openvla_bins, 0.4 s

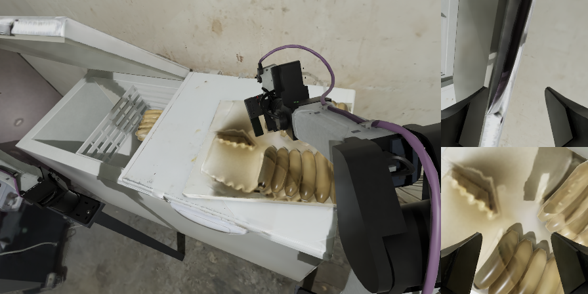R 146 -77 653, -10 -21 97, 94 -35 2, 86. L -746 -344 637, -10 -49 87, -26 -83 -49, 71. Camera 980, -19 -56 -81

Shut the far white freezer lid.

128 128 128 128 128 128 254 128 128 128 128 128 128 205
